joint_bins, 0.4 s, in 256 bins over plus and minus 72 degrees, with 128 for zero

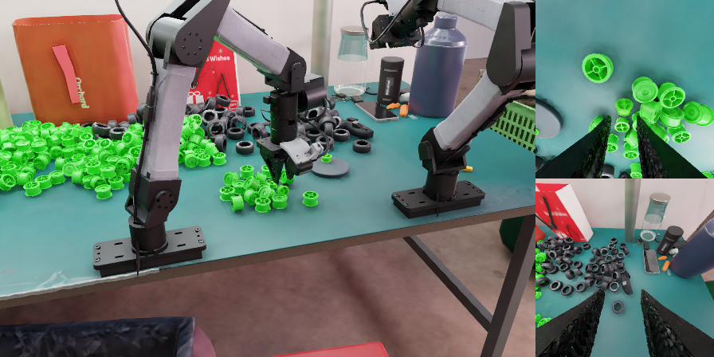R joints 0 55 60 -41 0 0, 306 -307 287, 81 0 -58, 0 -100 -1, 49. L joints -66 107 73 -56 0 97, 137 5 52, 0 0 -100, -28 96 0, 36. Camera -727 307 547, 84 -26 -48, -30 -96 0

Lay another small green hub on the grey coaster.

128 128 128 128 128 128 135 128 130 123 137 128 128 97
